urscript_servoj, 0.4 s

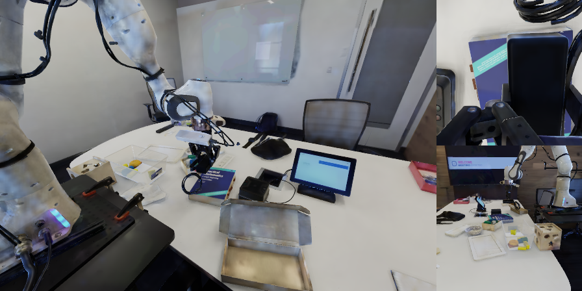R joints -23 23 -3 -133 2 157 -34, 472 -225 215, 1 -1 -100, -9 100 -1, 53. Camera -49 -613 633, 76 47 -46, 51 -86 -2
servoj([-0.3943, 0.3988, -0.0474, -2.3192, 0.0407, 2.7398, -0.5976])
rq_move(101)

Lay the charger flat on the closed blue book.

servoj([-0.3791, 0.5937, -0.0075, -2.0931, 0.0129, 2.6972, -0.6566])
rq_move(218)
